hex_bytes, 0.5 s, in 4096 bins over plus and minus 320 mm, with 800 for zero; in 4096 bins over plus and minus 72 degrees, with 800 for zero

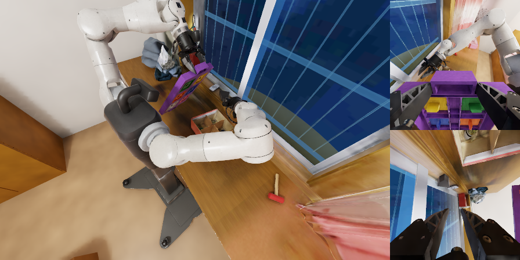R 222 629 700, -17 40 90, -99 -5 -16, 30. L 20 394 636, 47 69 -55, -61 -19 -77, 76. Camera 913, 0 82 58, 100 0 0

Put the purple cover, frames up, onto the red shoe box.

800800800800800800A3D83B80C7C27EF873802910
